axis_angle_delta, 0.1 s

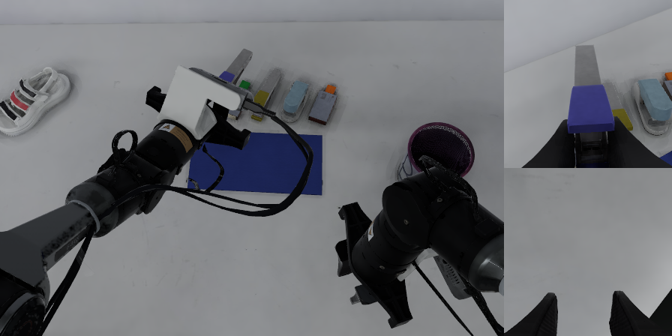R 216 -118 108, -6 17 -98, -94 -34 0, 29. L 479 48 118, 80 -42 -43, -47 -88 -2, 18. Camera 1 8 868, 44 0 -90, -1 -100 0

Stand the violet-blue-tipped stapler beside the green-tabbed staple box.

right position: 0.0 0.0 0.0; gripper: 3.0
left position: 3.0 1.8 -1.1; rotation: -0.28 -0.44 0.85 3.7; gripper: 0.3
